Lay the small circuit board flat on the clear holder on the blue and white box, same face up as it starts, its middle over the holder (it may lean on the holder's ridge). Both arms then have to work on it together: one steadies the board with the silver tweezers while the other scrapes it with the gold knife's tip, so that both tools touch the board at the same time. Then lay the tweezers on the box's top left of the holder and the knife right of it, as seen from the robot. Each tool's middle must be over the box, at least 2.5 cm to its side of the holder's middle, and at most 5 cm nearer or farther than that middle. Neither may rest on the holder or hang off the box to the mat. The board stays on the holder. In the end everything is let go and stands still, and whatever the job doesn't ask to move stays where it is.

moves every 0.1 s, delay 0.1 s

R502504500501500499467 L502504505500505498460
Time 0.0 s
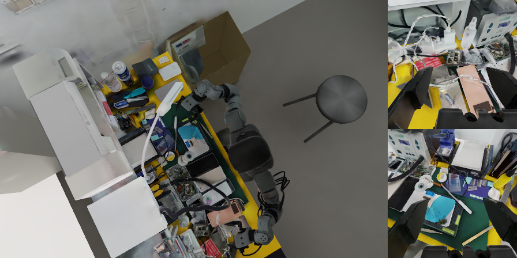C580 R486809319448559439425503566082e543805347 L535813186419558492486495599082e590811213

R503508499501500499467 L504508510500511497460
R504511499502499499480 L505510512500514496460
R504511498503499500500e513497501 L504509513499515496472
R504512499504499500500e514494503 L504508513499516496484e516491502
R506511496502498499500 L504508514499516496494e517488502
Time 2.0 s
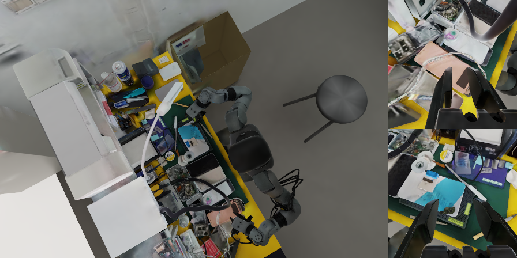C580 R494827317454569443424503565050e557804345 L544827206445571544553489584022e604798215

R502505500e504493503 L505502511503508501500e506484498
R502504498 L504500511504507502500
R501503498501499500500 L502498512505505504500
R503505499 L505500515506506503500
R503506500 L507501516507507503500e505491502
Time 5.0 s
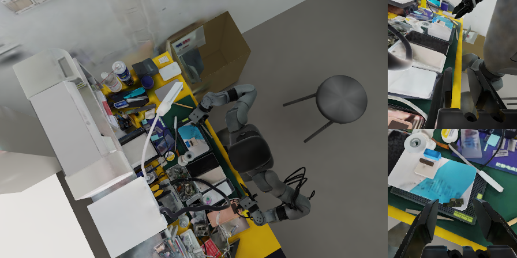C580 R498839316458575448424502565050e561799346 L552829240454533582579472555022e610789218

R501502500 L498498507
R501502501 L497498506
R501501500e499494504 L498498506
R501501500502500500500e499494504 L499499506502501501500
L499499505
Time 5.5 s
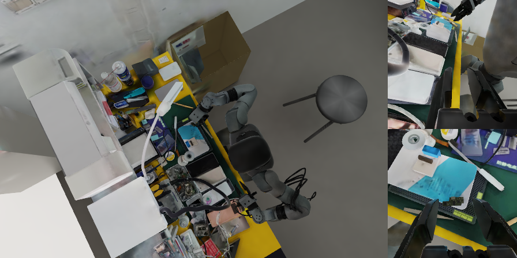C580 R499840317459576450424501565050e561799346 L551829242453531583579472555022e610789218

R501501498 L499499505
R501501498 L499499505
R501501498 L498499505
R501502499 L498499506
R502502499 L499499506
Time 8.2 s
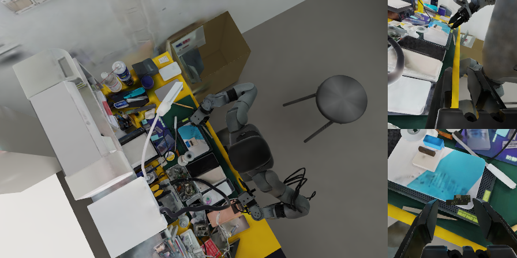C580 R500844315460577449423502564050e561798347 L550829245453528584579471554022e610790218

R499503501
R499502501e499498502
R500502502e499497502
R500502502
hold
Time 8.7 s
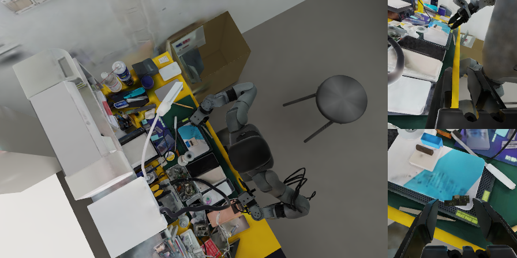C580 R500845315459576450423501564050e561797348 L550829245453528584579471554022e610790218

R501501501
hold
hold
hold
hold
hold
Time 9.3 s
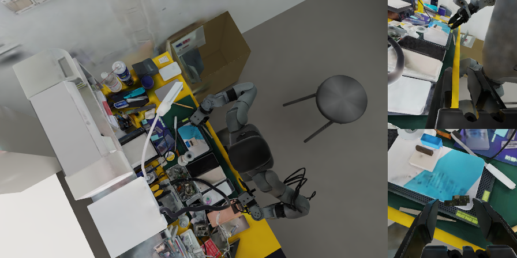C580 R500845315459576450423501564050e561797348 L550829245453528584579471554022e610790218

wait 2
R500502501
R500502501
R501502502
R501502501
R501502501
R501502501
R501502501
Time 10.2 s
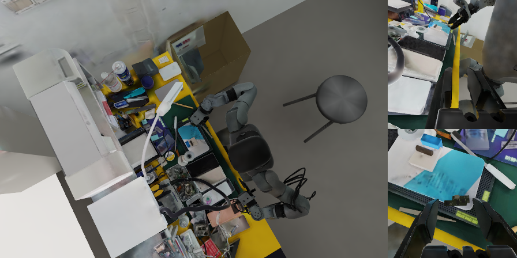C580 R499845315459576449423501564050e561797348 L550829245453528584579471554022e610790218

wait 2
R501501500501500499482
R501501500501500499482
R502501499500499499489
R502501499500499499494
R502501499499499499494
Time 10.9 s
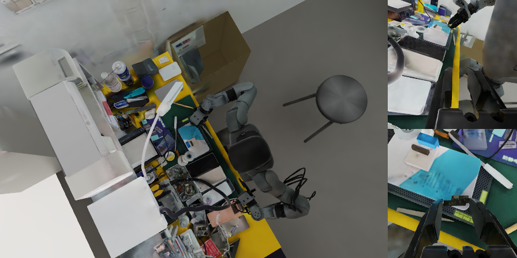C580 R499845316458576451424499564038e561797348 L550829245453528584579471554022e610790218

R502501499499499499494
R502496499500500499504
R502491499
R501487500
R498483500
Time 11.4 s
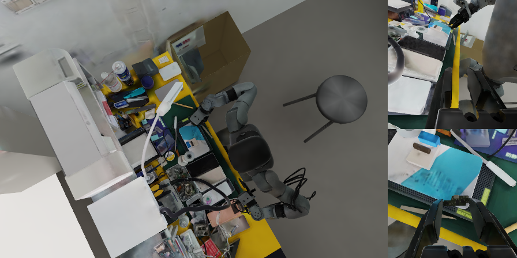C580 R501845316461578451424502565038e561797348 L550829245453528584579471554022e610790218

R494481498499499504500
R494482498499499504500
R494487498500499504500
R495491498500499504500
R495493498500499504500
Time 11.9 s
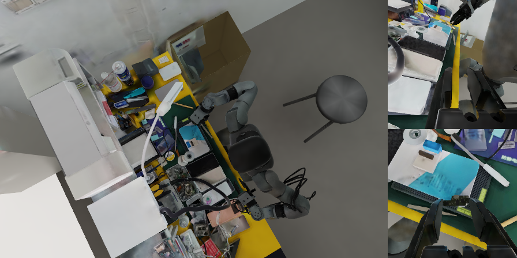C580 R501840316461578451424503565038e561795349 L550829245453528584579471554022e610790218

R495494499500499504500
R495494498500499504500
R495494498500499504500
R496495498500499503500
R497497499
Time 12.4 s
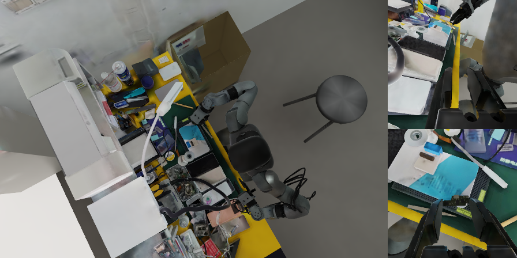C580 R500839316460578451424502564038e561795349 L550829245453528584579471554022e610790218

R498499500
hold
hold
hold
hold
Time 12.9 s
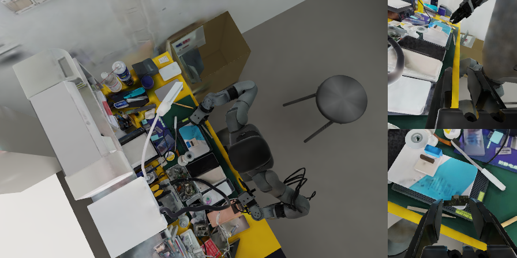C580 R500839316460577451423501564038e560795349 L550829245453528584579471554022e610790218

R498500494500496500500 L497500504499501499500
R497499488500493500500 L494500509
R497500484500490499500 L492501514498501498500
R499502485500491498500 L492501513
R500502484499490498500 L492501514
R500502485500491498500 L492501513498501499500
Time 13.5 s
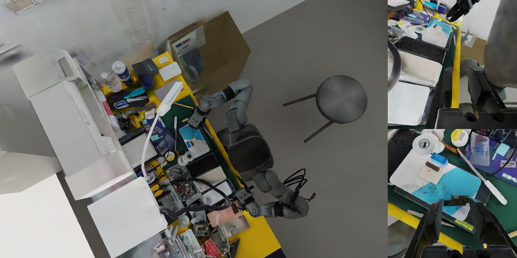C580 R497838311464576446416499555038e555796351 L548829249454530584579471554022e609791217

R499502484500490498500 L492502515
R499502483500490498500 L493502515498501498500
R500502487500492498500 L494502512
R500503487500492498500e483496503 L495501511498501498500
R499502486500491498500e481496503 L494501511
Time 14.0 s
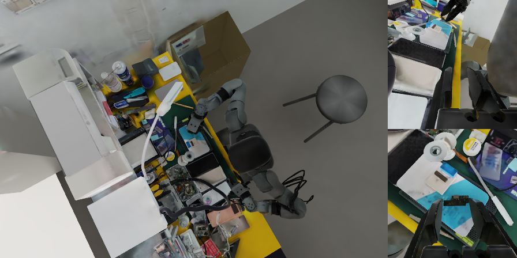C580 R496838305473577442409500542038e547797352 L544830254455533583579471554022e607793215

R498501483500490499500 L494501513
R499501484499491499500 L494501513499501499500
R500502489500493499500 L496501510
R500502491500494498500 L497501510
R499501490500494499500 L496501509499501498500
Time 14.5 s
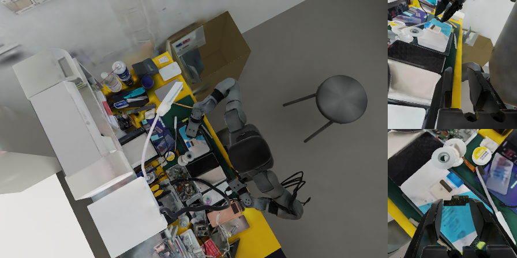C580 R495838299481577439405500530038e539796352 L541830259456535583579471554022e604795214

R499501489500494499500 L495501510
R500501490500494499500 L496501510
R500502492500494499500 L498501509499500499500
R500502495500496499500 L499500506e494499494
R499502495500496499500 L499499506e493498494
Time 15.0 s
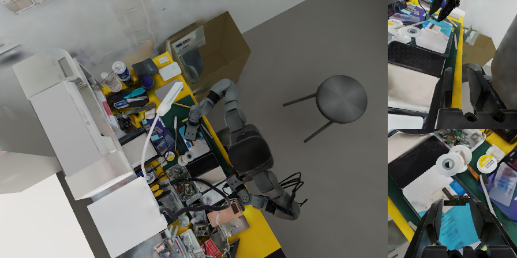C580 R494838295487577437402501522038e534797351 L539831262456537582578471555022e602798213

R498501495501497500500 L498499506
R498501494501496500500 L496497507
R499502495501496500500 L498498506501501499500
R499503496500497500500 L498499506
R499502496500497500500 L499499506
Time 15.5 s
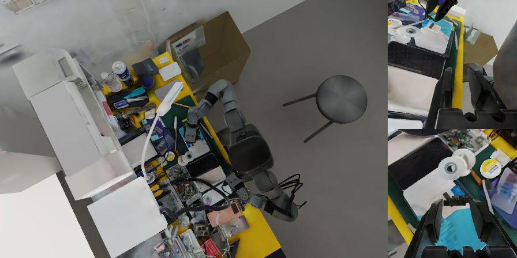C580 R494839292491577437401502517038e531797350 L538831264457539581579472555022e600798211

R498501495500497501500e492496499 L499499506
R498500496e493496500 L500498504e495498495
R499502498 L499498504e494498494
R499502497 L498498505501501499500
R499503498 L497498506
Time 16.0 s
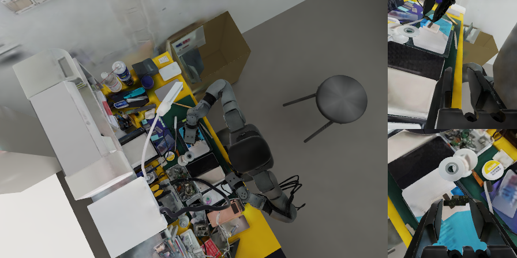C580 R494840291492577437401501514038e530796350 L538831265458540581579472555022e598799210

R498503498 L498499506
R499504498 L499498506500500499500
R498504499 L499498506
R498504499 L499499506
R498502499 L499499505
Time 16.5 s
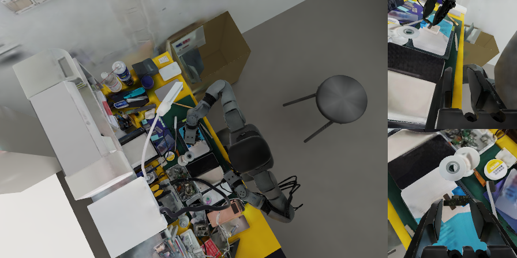C580 R494841291493577436401502514038e530796350 L537832266457541581578471555022e596800210

R498502499 L500499503e495499496
L500498502e496497496
L500497502
L500497502
L500498502
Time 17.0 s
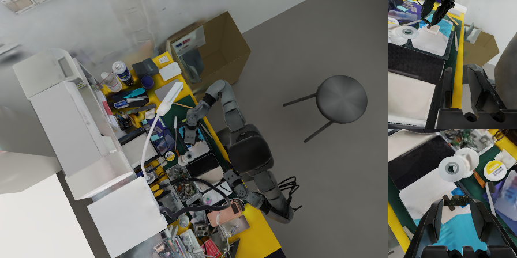C580 R494841290492576436401501513038e529797350 L536832267458541581578471555022e595800209

L500498502
hold
hold
hold
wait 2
R500501501501500499514
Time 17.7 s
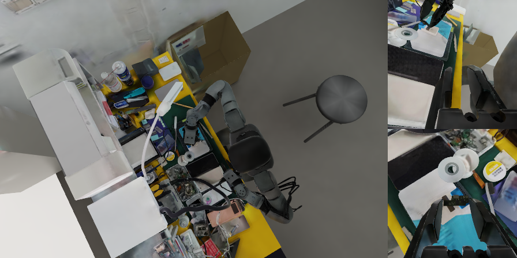C580 R494841290492576436401501513038e529797350 L536831267458540581578471555022e595801209

R500500501501500499507
hold
R500496497
R500496497
R499496497
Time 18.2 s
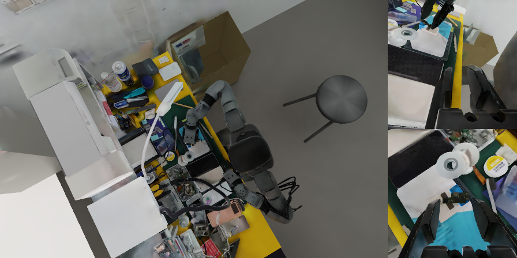C580 R494843291493578438401502515045e529797350 L536831267458540581578471555022e595801209

R499497498
R499493501499501501500 L498501502
R500488503499502501500 L495501504
R500487504499503500500 L494501504499500499500
R498492508500508500500 L494502505
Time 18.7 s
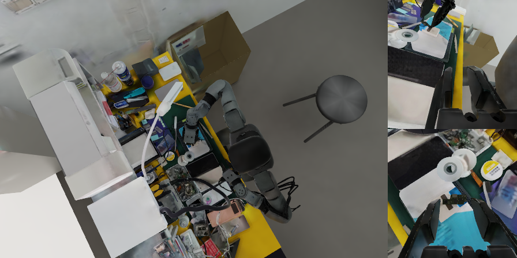C580 R493839291491577437401500515045e530796350 L535831268458540581579472555022e594802209

R497497513500514500500 L493502507
R497500515499515501500 L493502507499500498500
R497500514499514501500 L492503508
R496500513499513502500 L491504509498500497500
R496500513499514501500 L489504511498500497500e477512500
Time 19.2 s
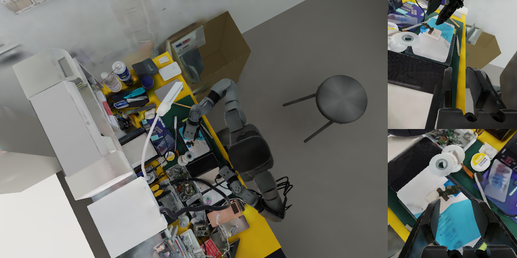C580 R492838296479576439405499531045e536796351 L531831271458542581579472555022e588808210

R497501512499512501500 L492505508498500497500e480508499
R498501511500511500500 L493507508498499497500
R498502511500511500500 L491506510499499497500
R499502512499512500500 L489506511498499498500
R499503513499512500500 L489507510497499498500
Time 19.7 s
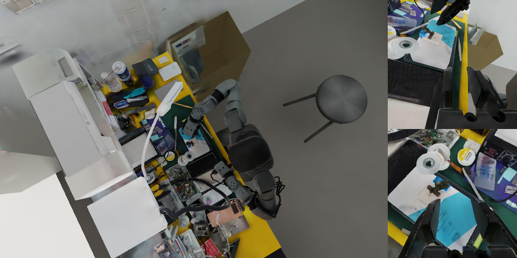C580 R490838301466574443413497549045e542798351 L526832276459544580578472556022e578813211

R500502509500508500500 L493506506498499498500
R500502509500508500500e507497501 L493506507498500499500
R500503510500509499500e509497501 L493506509497500500500
R500503512499511499500 L490506513
R498501511499512500500 L491508512496499500500
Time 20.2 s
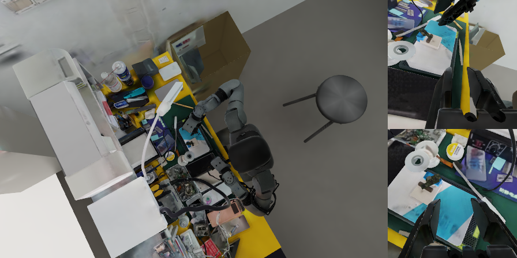C580 R490838305459574447419497558045e546798351 L523833281460546579578473556022e572817214

R501503510499509500500 L493507508497499500500
R501503510499509500500 L494507508497499501500e488502504
R500503512500510500500 L493507510497500502500e487503505
R499502513500512500500 L492505514497500503500
R501503513500512499500 L493505514497500502500
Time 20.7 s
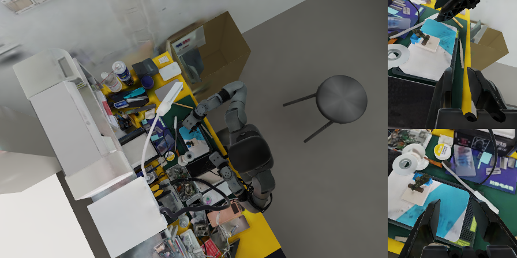C580 R488838309450572452428496570045e550800350 L521835286460548578579475556022e567820218

R501504514499513499500e511499499 L493507512496499503500
R501504515499513500500e511498499 L494508513496499503500
R500504515499514500500 L494507514496499504500
R499503512499512500500 L494506510497500503500
R500504513499512499500 L495506510497500503500
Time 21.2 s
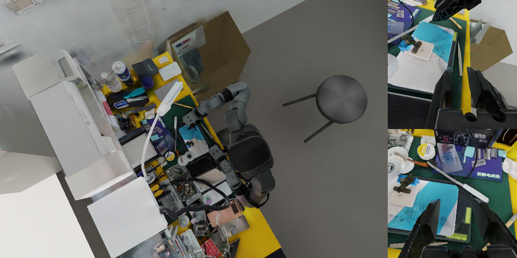C580 R487838314441571462442496581045e554800348 L520837293459549577580479556022e563823223

R500504515499514499500 L494506512497500503500
R500503516499515500500 L494504515497500504500
R500503517499516500500 L494505513497500504500
R500503517499516500500 L495506513497500504500
R501504516499515500500e507502495 L495505512497499504500
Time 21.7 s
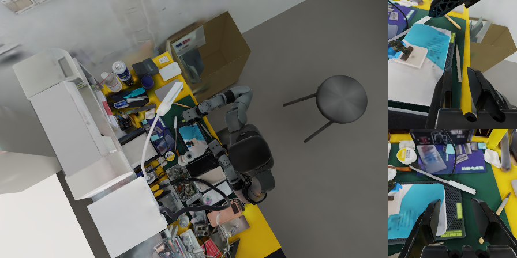C580 R486839320433569474460496592045e557804345 L519840298458551575581484556022e560824228

R501504516499515500500e507502496 L494504512497499504500
R501504517499516500500 L494505511497500504500
R501505516498516499500 L495505510498500503500
R501505518499516499500 L495505509498500503500
R501505518499516499500 L495504510499499503500
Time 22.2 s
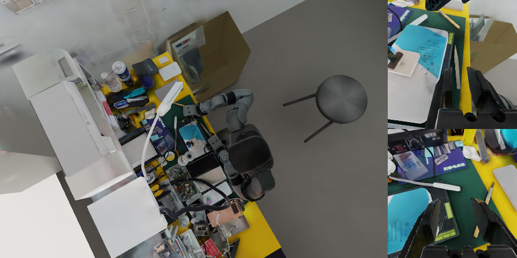C580 R484839327426567489482497598045e559806342 L519842303457552574582488556022e558825232

R502505517499515499500 L495504509499499503500
R502506517499515499500 L495504508499499503500
R502506518499516499500 L496504508
R502506517499516499500 L496504508
R502508516498515499500e501504495 L496504507
